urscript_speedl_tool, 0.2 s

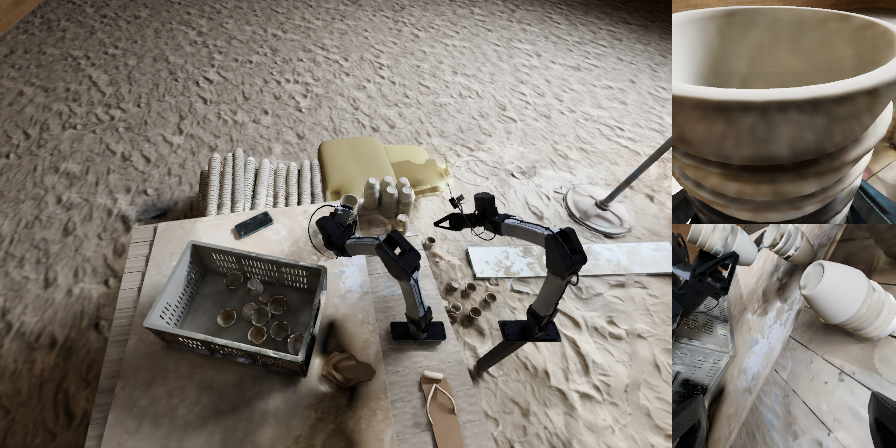R 425 1084 802, -92 38 12, 38 77 51, 89. L 67 1097 857, 35 20 92, 93 1 -36, 68. Camera 1255, 2 81 59, 100 -2 0

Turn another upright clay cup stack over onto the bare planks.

speedl(in_tool([-0.017, -0.058, -0.050, 0.02, -0.09, 0.40]), a=5) # right
rq_move(21) # right
speedl(in_tool([0.081, 0.091, 0.033, -0.16, 0.13, 0.20]), a=5) # left
rq_move(85) # left
